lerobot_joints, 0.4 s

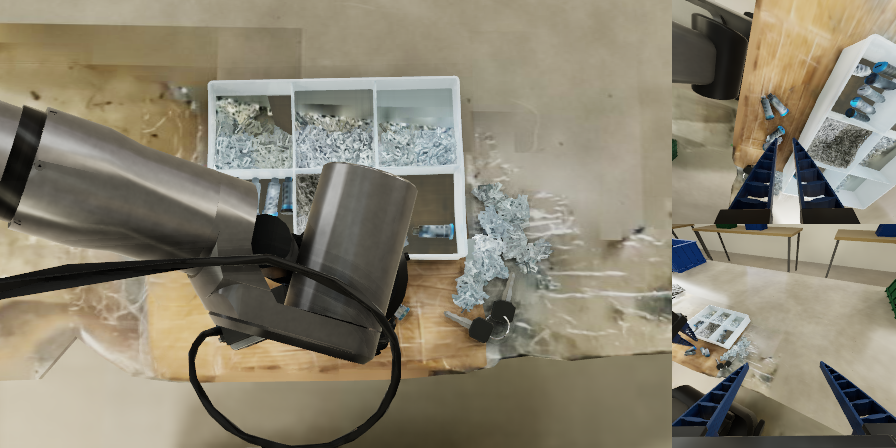R joints 50 -45 -71 -130 63 -66 51, 241 -413 239, 75 31 -59, 39 -92 0, 101. L joints -107 33 -94 -114 -89 -64 54, 255 -16 53, 0 0 -100, 92 38 0, 21. Camera 190 -2 893, 15 0 -99, 2 -100 0
{"right_j1.pos": 50.3, "right_j2.pos": -45.4, "right_j3.pos": -71.5, "right_j4.pos": -130.1, "right_j5.pos": 63.5, "right_j6.pos": -65.7, "right_j7.pos": 51.3, "right_grip.pos": 100, "left_j1.pos": -107.0, "left_j2.pos": 33.4, "left_j3.pos": -93.8, "left_j4.pos": -114.4, "left_j5.pos": -88.6, "left_j6.pos": -64.1, "left_j7.pos": 54.0, "left_grip.pos": 20}

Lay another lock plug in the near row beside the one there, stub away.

{"right_j1.pos": 50.3, "right_j2.pos": -45.4, "right_j3.pos": -71.5, "right_j4.pos": -130.1, "right_j5.pos": 63.5, "right_j6.pos": -65.7, "right_j7.pos": 51.3, "right_grip.pos": 100, "left_j1.pos": -106.2, "left_j2.pos": 31.6, "left_j3.pos": -94.2, "left_j4.pos": -113.0, "left_j5.pos": -89.4, "left_j6.pos": -63.7, "left_j7.pos": 71.5, "left_grip.pos": 21}
